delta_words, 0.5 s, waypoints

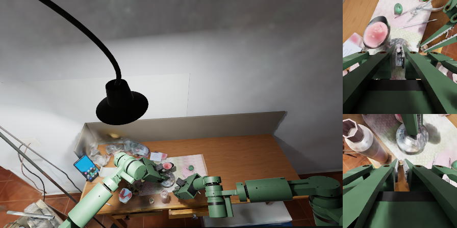R 14 862 319, -35 91 24, 57 0 82, 11. L -37 842 383, 45 87 21, 43 0 -90, 9. Base. Camera 903, -1 70 71, 100 1 0

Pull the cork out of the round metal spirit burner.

R right 1 down 6 near 5 tipaway 0 close 11 L right 1 near 1 tipaway 0 close 9 B500500500
